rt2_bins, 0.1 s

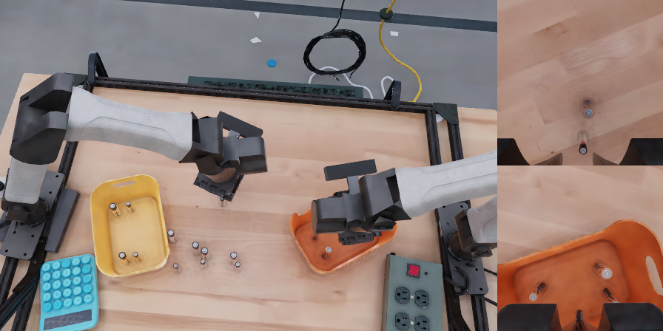R -16 -209 70, 32 3 -95, 23 -97 5, 7. L 63 65 67, 30 -10 -95, -37 -93 -2, 34. Camera -307 -7 967, 44 1 -90, 7 -100 2

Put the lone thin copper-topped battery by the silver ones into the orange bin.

0 128 127 125 127 128 128 255 128 128 125 128 128 128 137
